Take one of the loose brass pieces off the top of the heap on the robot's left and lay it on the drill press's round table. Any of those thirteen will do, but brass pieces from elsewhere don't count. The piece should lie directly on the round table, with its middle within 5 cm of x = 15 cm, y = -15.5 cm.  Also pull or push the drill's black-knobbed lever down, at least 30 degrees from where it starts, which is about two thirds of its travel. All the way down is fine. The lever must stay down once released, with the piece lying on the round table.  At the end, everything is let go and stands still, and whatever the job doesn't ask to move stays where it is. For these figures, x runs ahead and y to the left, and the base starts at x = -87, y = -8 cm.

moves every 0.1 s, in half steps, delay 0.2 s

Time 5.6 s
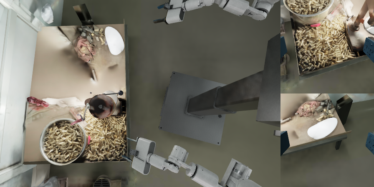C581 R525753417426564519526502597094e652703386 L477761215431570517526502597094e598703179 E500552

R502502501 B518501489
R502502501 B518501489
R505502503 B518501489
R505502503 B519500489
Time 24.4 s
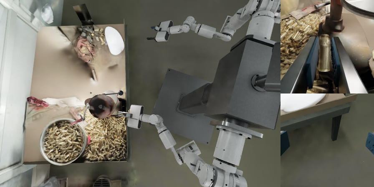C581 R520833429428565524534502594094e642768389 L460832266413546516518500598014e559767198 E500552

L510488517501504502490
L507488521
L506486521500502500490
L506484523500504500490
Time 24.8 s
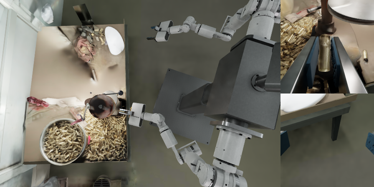C581 R520833429428565524534502594094e642768389 L462829271412544520522500598014e560767199 E500552

L506484523
L506484521501502502490
L506484523
L506484523501504502490
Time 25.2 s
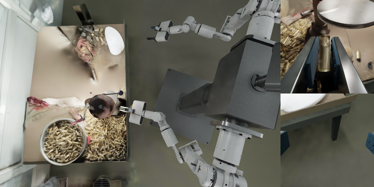C581 R520833429428565524534502594094e642768389 L464827275413544522524500597014e561767200 E500552

L505484520
L502486518
L499484522
L500482523500502500490
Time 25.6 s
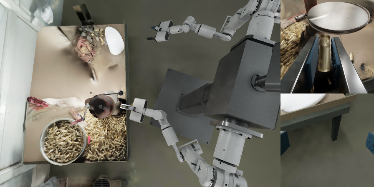C581 R520833429428565524534502594094e642768389 L465824280413543523526500597014e561767202 E500552

L500484523e484496508
L500484523e483494510
L500482523
L500490513
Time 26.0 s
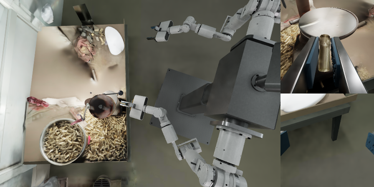C581 R520833429428565524534502594094e642768389 L465820285413543524527500596014e559767204 E500552

L501496502
hold
hold
hold
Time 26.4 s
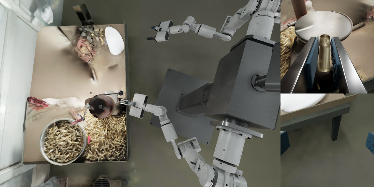C581 R520833429428565524534502594094e642768389 L465818287413543524527500596014e558766206 E500552

hold
L489502504
L477502508500502500490
L473500508
L473500508
L479500506
L479500505e472490506
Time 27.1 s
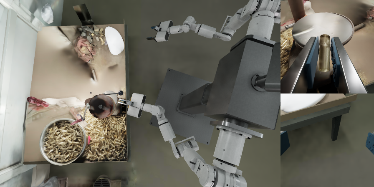C581 R520833429428565524534502594094e642768389 L461819288413543525528500596014e555765208 E500552

L477502506e469488507
L476500509
L479500505
L480500505
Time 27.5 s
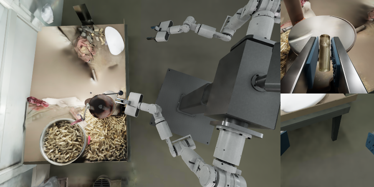C581 R520833429428565524534502594094e642768389 L456820290413543525528500596014e550763210 E500552

L483500506
L485500505
L487500505
L486502503e478488504
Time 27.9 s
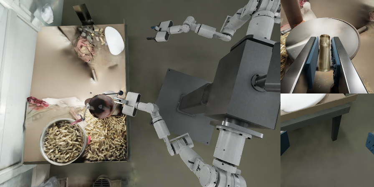C581 R520833429428565524534502594094e642768389 L452820290413543525528500596014e546761212 E500552

L489502504e475488502
L491500503
L490502501
L491500503
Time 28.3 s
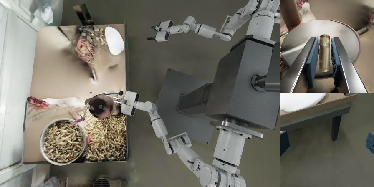C581 R520833429428565524534502594094e642768389 L450821292413543525528500596014e543759214 E500552

L492500503
L494500502
L494500502498502501490
L494500502
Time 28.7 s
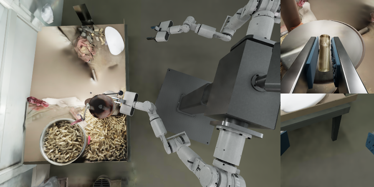C581 R520833429428565524534502594094e642768389 L448822292413543525528500596014e542759215 E500552

L496502501
L496502501e484490503
L494500502e482490502
L495500504
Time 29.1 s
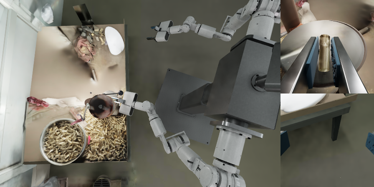C581 R520833429428565524534502594094e642768389 L447822292413543525529501596014e541758215 E500552

L494502500
L494502502
L494500502
L494500502
